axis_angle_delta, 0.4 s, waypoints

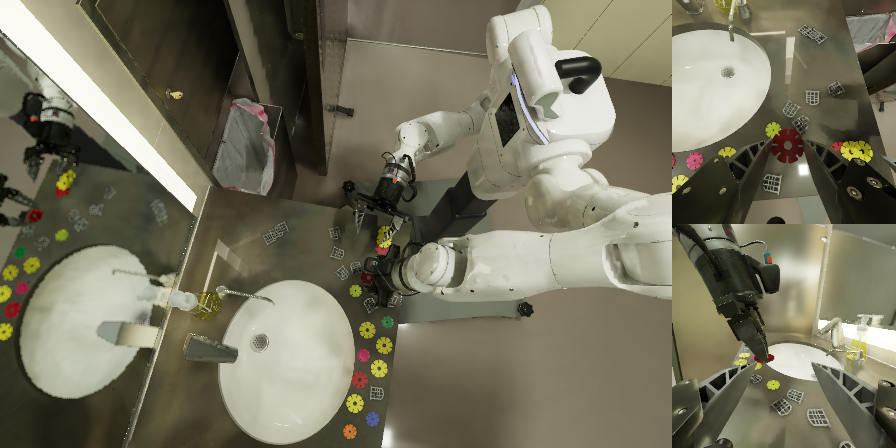R 365 169 124, 49 87 -2, 87 -49 7, 60. L 377 271 100, 39 -16 -91, -35 -94 2, 38. Camera 479 437 1071, -3 -31 -95, -100 10 0

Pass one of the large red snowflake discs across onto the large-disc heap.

right position: 1.5 9.9 -3.6; rotation: -0.48 0.60 0.64 12.0; gripper: 5.9
left position: 0.0 0.0 0.0; gripper: 3.4
